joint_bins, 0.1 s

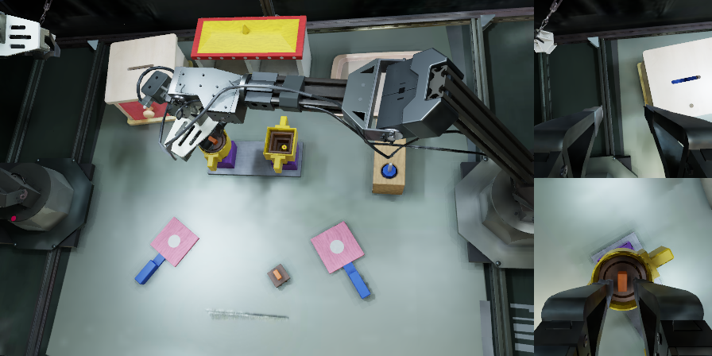R joints -11 37 -32 -4 76 23, 108 78 102, 9 13 -99, 85 -52 1, 17. L joints 61 -37 35 11 68 -26, 235 385 231, 43 -4 -90, -9 -100 0, 44. Camera -241 -192 854, 33 20 -92, 7 -98 -18

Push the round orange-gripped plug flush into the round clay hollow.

128 128 125 128 131 128 69 128 128 128 128 128 128 175
